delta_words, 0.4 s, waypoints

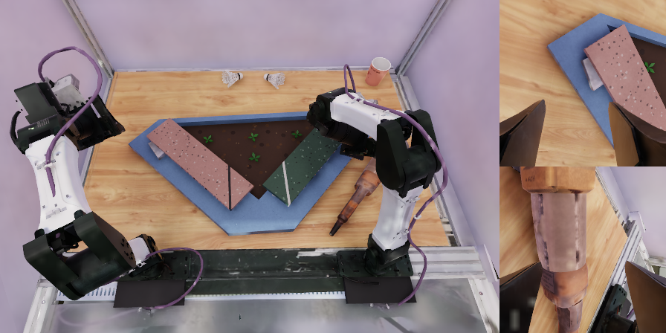R 361 721 414, 86 51 4, 46 -73 -50, 83. L -370 619 430, 0 68 73, 93 -28 26, 62. Camera 838, 0 89 46, 100 0 0

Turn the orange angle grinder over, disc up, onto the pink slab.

R left 8 down 21 away 4 cw 2 tipleft 3 open 1 L left 15 up 18 away 8 tipaway 3 ccw 1 tipleft 1 close 1
